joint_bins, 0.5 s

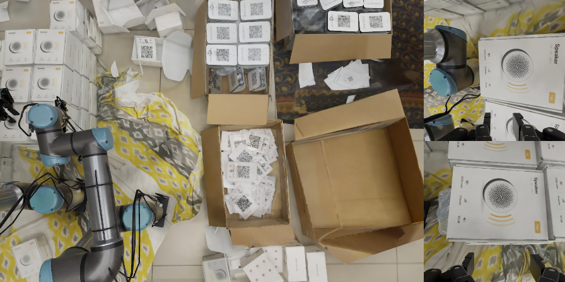R joints 111 -103 104 -100 -77 102, 342 135 353, 7 27 -96, 98 15 12, 73. L joints 94 -95 82 -51 -103 86, 315 298 414, -42 -25 -87, 88 14 -46, 31. Camera 250 -476 1529, 10 2 -100, 18 -98 0

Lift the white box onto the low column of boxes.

128 128 125 131 128 128 213 128 128 127 129 128 128 89
